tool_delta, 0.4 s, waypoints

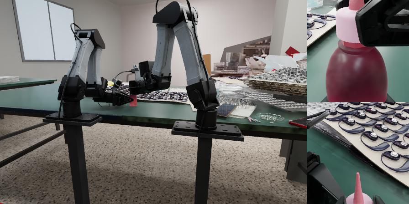R -102 130 885, -48 21 85, 87 0 49, 19. L -117 187 893, 100 7 0, 0 -2 -100, 30. Camera 227, 0 22 97, 100 0 0

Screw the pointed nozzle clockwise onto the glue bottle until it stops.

R499500499500497499527 L500500500500500500490
